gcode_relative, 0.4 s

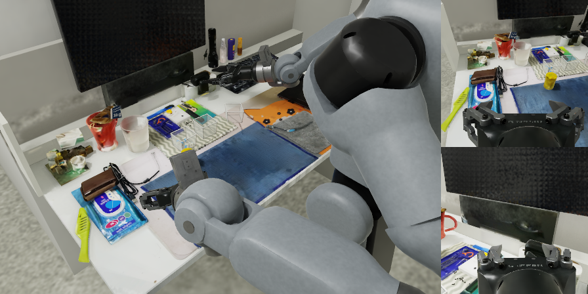R 683 -139 134, 86 43 -25, 47 -88 9, 74. L 300 333 188, 78 -24 -57, -27 -96 3, 102. Camera -167 614 750, 55 -53 -65, -69 -73 0

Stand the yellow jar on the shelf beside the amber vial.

T1 G91 G1 X-160.1 Y161.0 Z-41.2 A-0.2 B6.0 C27.5 S74.1
